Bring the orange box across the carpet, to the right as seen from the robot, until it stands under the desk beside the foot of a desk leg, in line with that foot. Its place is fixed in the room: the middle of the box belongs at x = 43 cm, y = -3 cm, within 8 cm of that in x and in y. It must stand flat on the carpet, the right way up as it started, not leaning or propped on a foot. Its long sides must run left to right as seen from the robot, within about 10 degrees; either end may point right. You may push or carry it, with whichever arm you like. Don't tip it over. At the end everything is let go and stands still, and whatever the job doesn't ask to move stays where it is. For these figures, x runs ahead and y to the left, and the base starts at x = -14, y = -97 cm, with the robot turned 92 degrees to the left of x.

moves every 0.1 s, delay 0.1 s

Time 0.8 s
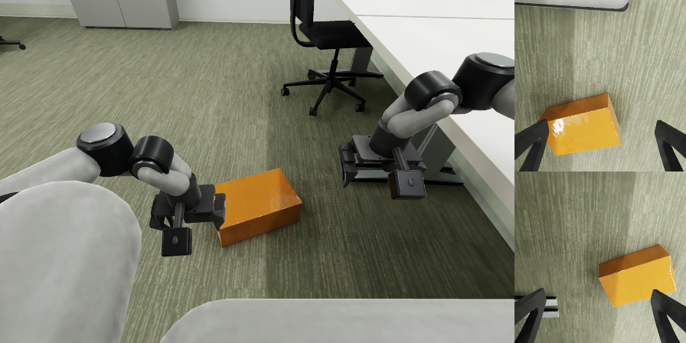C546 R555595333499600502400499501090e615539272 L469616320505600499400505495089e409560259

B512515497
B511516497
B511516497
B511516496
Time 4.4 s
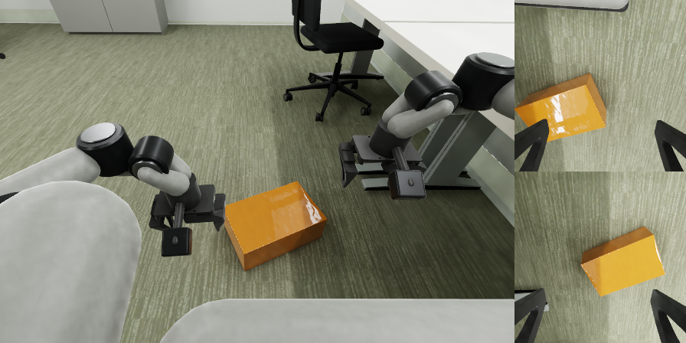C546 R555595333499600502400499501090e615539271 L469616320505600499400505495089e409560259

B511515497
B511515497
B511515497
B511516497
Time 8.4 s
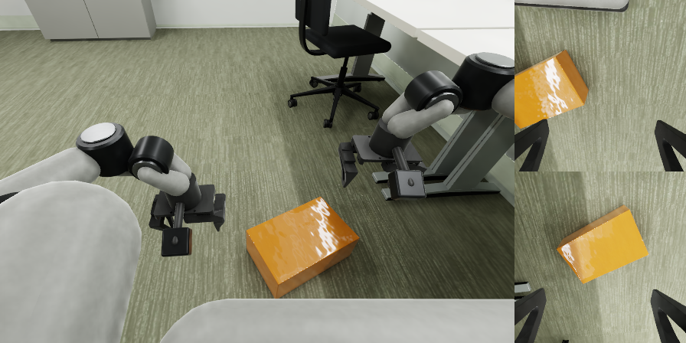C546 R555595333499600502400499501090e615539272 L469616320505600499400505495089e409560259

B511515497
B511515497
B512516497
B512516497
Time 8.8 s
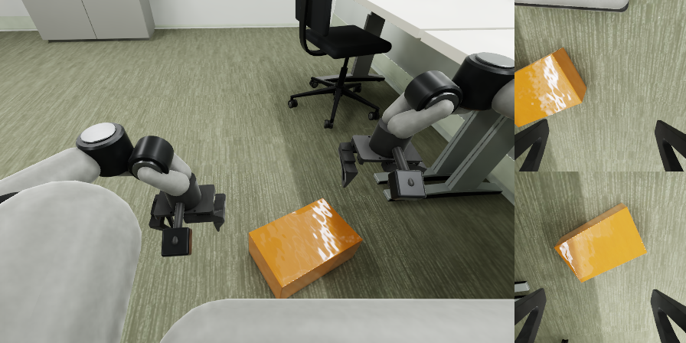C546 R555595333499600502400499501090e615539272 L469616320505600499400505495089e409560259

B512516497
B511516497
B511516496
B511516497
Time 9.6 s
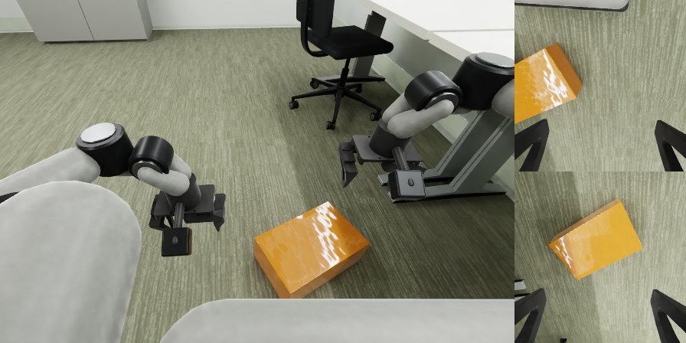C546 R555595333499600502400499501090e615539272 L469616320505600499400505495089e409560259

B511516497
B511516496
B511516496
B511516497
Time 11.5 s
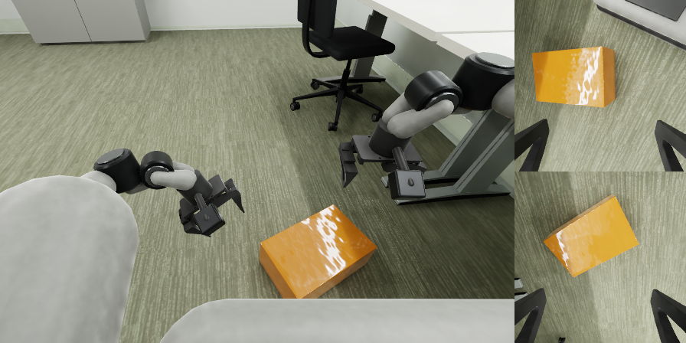C546 R555595333499600502400499501090e615539272 L488626333557582492428545447089e417574263

L539526543485469472500e527529514
L539533543485468474500e531528516
L537540540484467478500e533525516
L536546535484468482500e535523517
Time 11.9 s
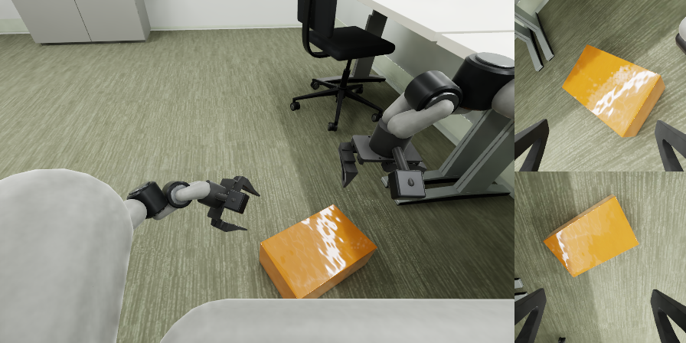C546 R555595333499600502400499501090e615539272 L502641350582557510479546414089e428584268

L533552529485470487500e537520518
L532556521485472492500e539517518
L531556513486474496500e539513517
L528554505487477500500e538510516
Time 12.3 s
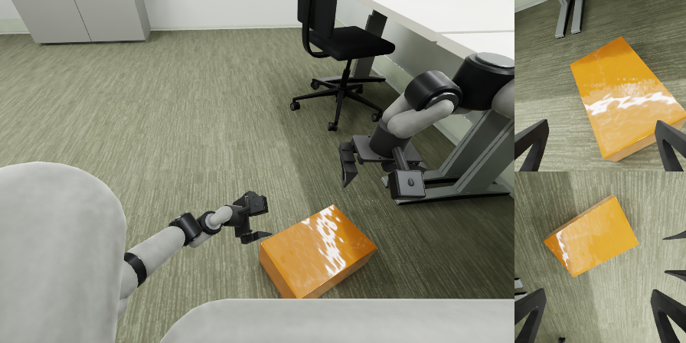C546 R555595333499600502400499501090e615539272 L513665357579552533522526406089e442592274

L524551499489481504500e536507515
L519545495491484507500e534504514
L515538493493486508500e531502512
L511530493496489508500e527500511
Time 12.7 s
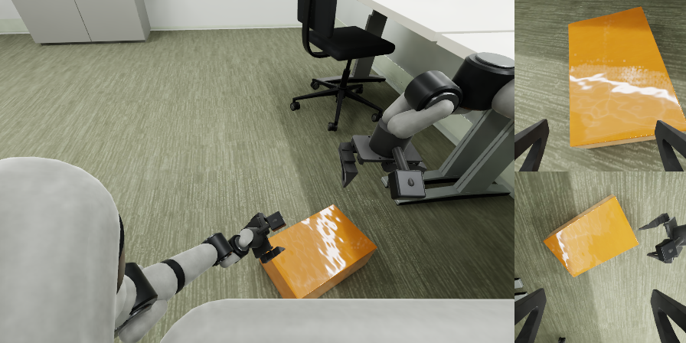C546 R555595333499600502400499501090e615539272 L520685355564564542542516411089e455594279

L507523494497492507500e522499509
L505515496498495506500e516499506
L504507499499497504500e510499504
L503502500e505499503
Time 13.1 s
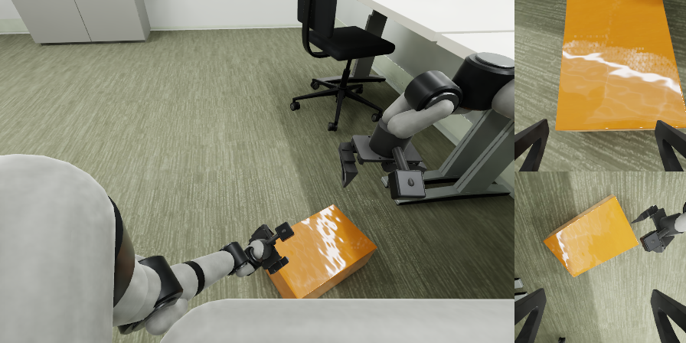C546 R555595333499600502400499501090e615539272 L521692352555570545548517414089e461594281

hold
hold
hold
hold
hold
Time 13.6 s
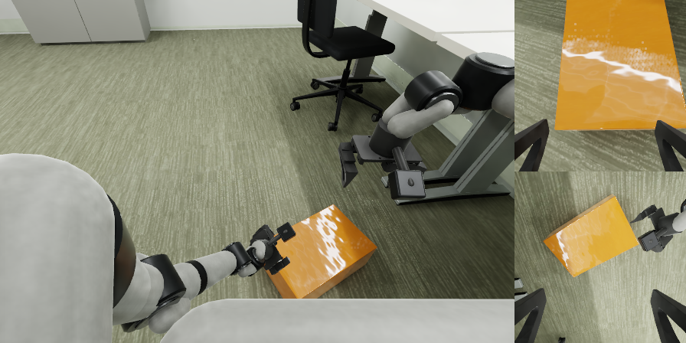C546 R555595333499600502400499501090e615539272 L521693352555570545548517414089e462594282

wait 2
R500506500 L498503500
R500512500 L496507500
R499515500 L497509499
R499516500e498496501 L498508500
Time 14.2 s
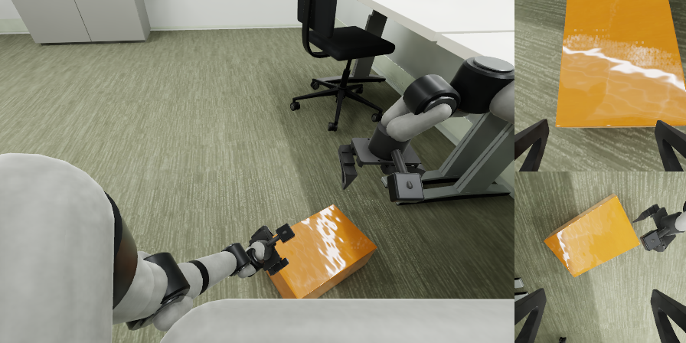C546 R556599333499600502400499501090e615540272 L519694353553571546549519415089e464594282

R499516500e498493502 L501510496
R501510502 L501509495
R501506505 L501508495
R499512502 L501509496
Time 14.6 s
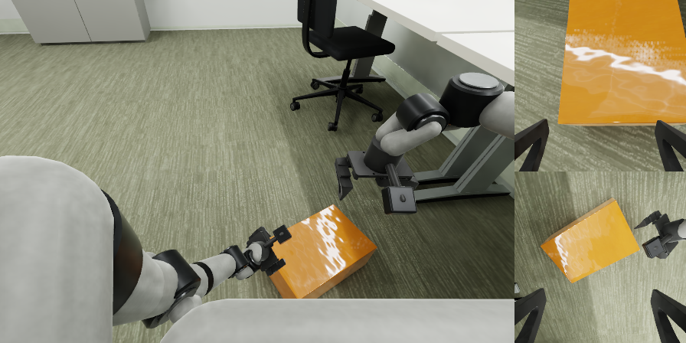C546 R555604332499600501400499500090e614541272 L518697353553571546549519415089e468595283

R499515502 L500510495
R499516501e498503502 L501511493
R500516501e498501502 L502511493
R500512500 L502510493
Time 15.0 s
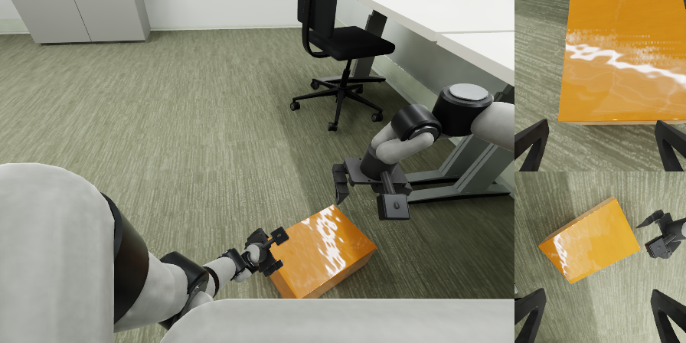C546 R555611331499600500400499500090e614543272 L516701354553571546549519415089e471597282

R499509504 L503510493
R499513502 L504508497
R499515501 L503509496
R499516500 L505510492
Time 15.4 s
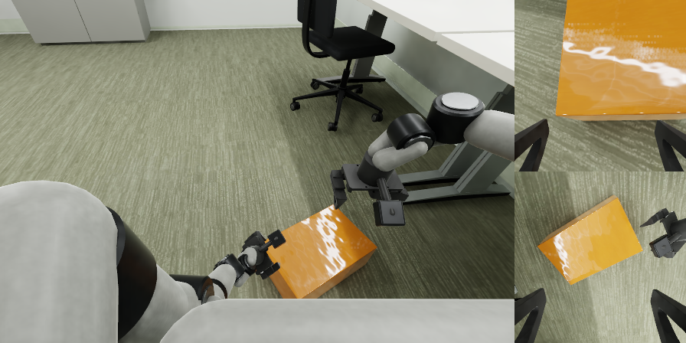C546 R555615333499600502400499500090e613545273 L514705353553571546549519415089e475602278

R499516501 L506510493
R500514502 L502508498
R500516502 L499509498
R500517502 L498510498
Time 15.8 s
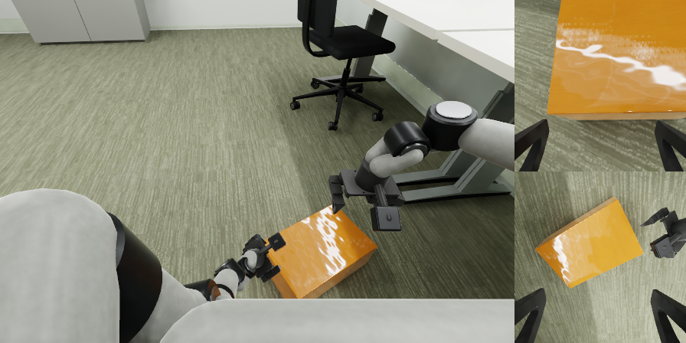C546 R555617333499600501400499500090e613547273 L515706352554571546549518415089e478603276

R499518501 L497511498
R499518501 L496513498
R500519501 L494513498
R500516502 L496511498
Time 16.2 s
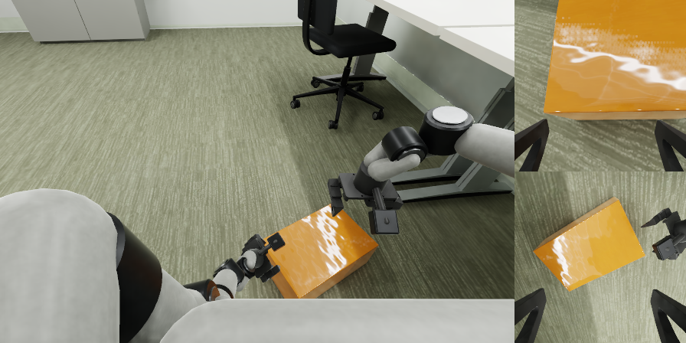C546 R555620333499600501400499500090e613548273 L514706352554571546549517415089e478602276

R500516502 L496511498
R499516502 L496511498
R499518501 L495512498
R499519500 L495513498
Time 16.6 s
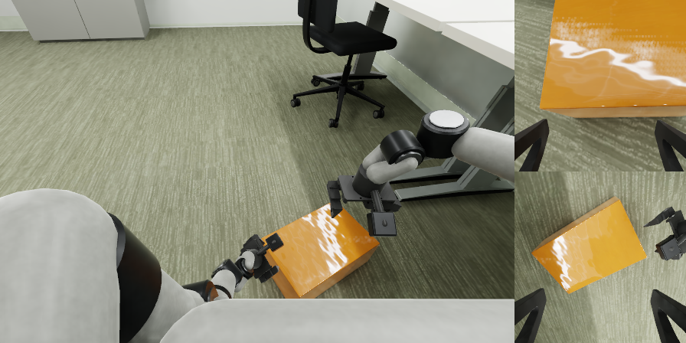C546 R555622333499600501400499500090e612549273 L513706351554571546549517415089e477603276

R500519501 L496513498
R500516502 L496511498
R500516502 L497510498
R499516502 L497511499
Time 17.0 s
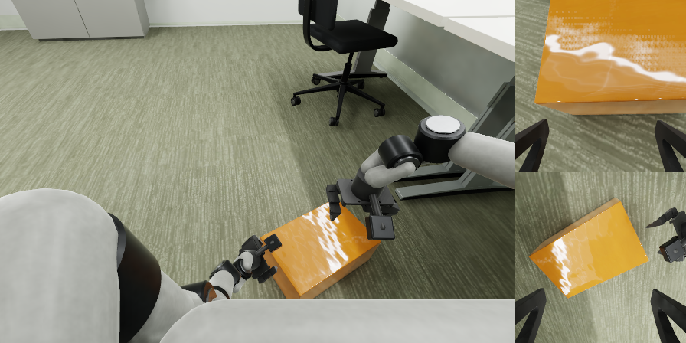C546 R555624333499600501400499500090e612551273 L512706351554571546550517415089e477603276

R499518501 L497512499
R500519501 L496513498
R500519501 L496513498
R500516501 L497511498
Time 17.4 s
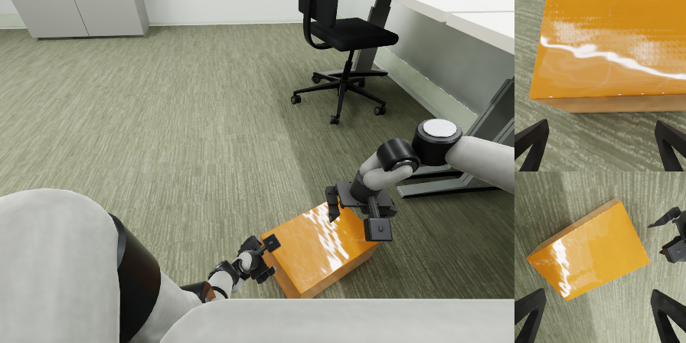C546 R555626333499600501400499500090e612552273 L511706351554571546550517415089e476603275

R499515501 L498511498
R500516501 L499511499
R500518501 L498512499
R500520501 L498513498
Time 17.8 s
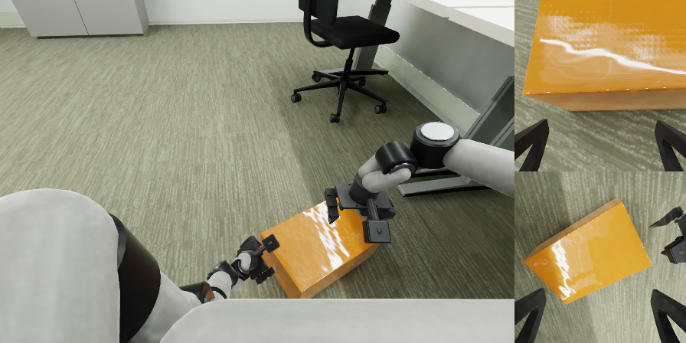C546 R555628333499600502400499500090e612553273 L511707351554571546550517415089e476603275

R500520501 L497513498
R499515502 L498510499
R499515501 L498511499
R500516501 L499511499
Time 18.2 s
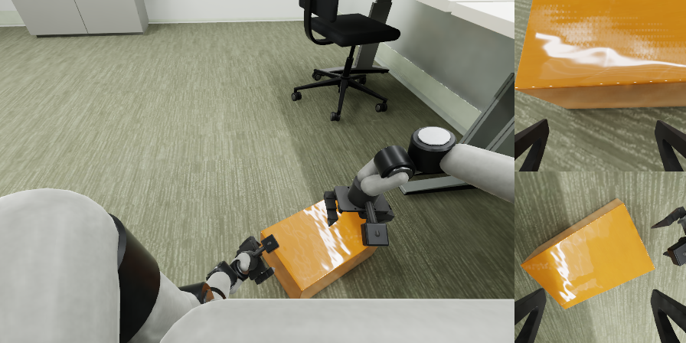C546 R555630333499600502400499500090e611555273 L510707351554571546550517415089e476603275

R500519501 L499513499
R500520500 L499513499
R499519501 L499513499
R500516501 L499511499
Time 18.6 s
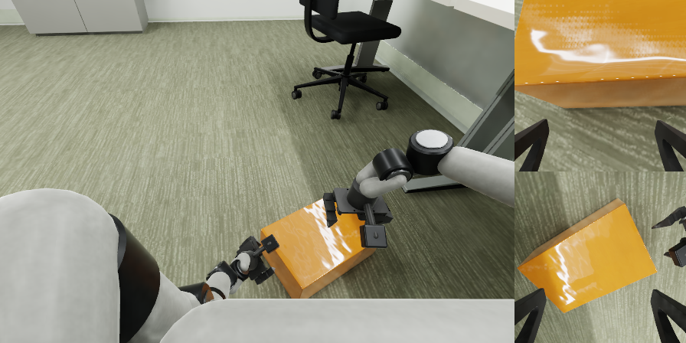C546 R555632333499600502400499501090e611556273 L511707351554571546550517415089e475603275

R500515501 L498511499
R500516501 L498511499
R499518501 L498512499
R499518500 L499512499
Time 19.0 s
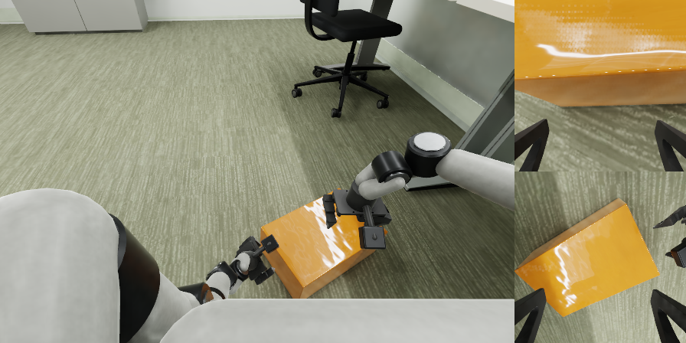C546 R555634333499600502400499501090e611557273 L510707350554571545550517415089e475603275

R499516500 L499511500
R500514500 L499510500
R500512501 L498508500
R500511501 L498507500
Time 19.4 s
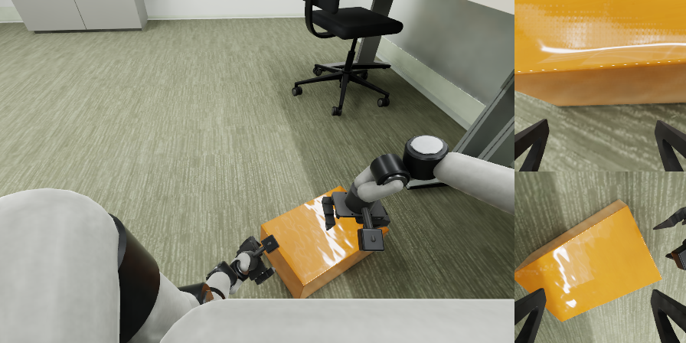C546 R555635333499600502400499501090e610558273 L510707350554571545549517414089e476603275

R500510500 L500506499
R500509500 L502506499
R500509500 L501506499e499507499
R500509501 L500507498e498508498
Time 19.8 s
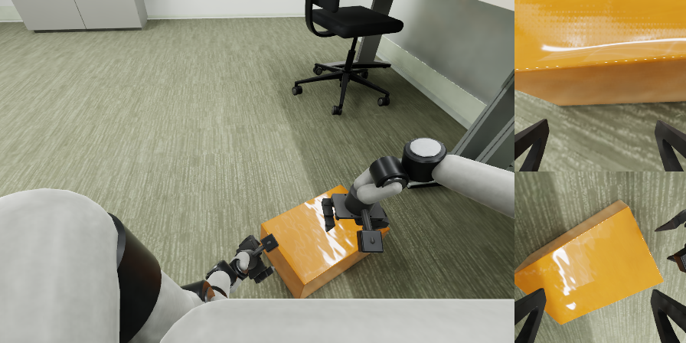C546 R555636333499600502400499501090e610559273 L510706351554570546549518415089e476603276

R500508501 L499507498
R499508501 L496507499
R499508501 L497507498
R500508500 L497507497
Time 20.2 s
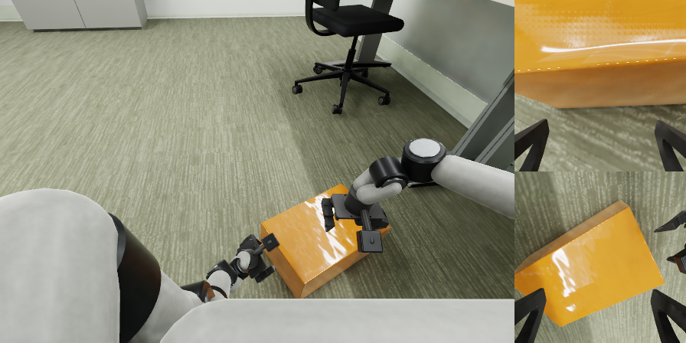C546 R555637333499600502400499501090e610559273 L511706352554570546549518415089e476603276

R500507500 L498507497
R500507500 L501507497
R501507501 L501507497
R500508500 L501507497
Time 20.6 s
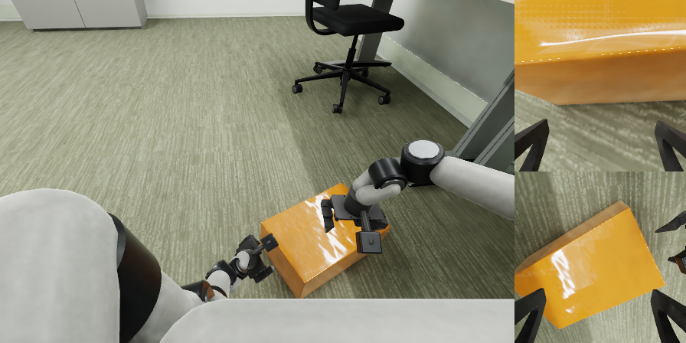C546 R555638333499600502400499501090e610560273 L510706351554571545549518414089e476603276

R500508501 L499506498
R500507500 L499505499
R500505500 L500503500
R500503501 L501502500
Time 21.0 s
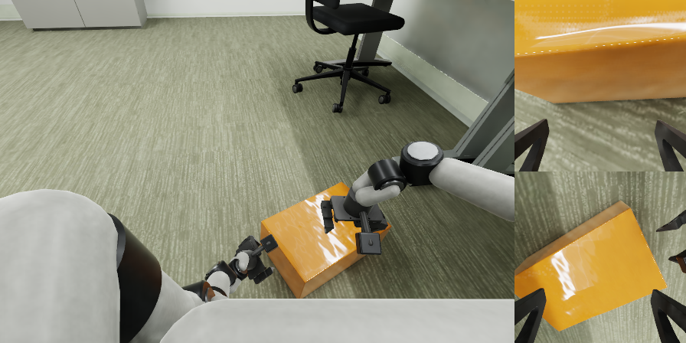C546 R555638333499600502400499501090e610560273 L510706351554571545548517414089e477603275

hold
hold
hold
hold
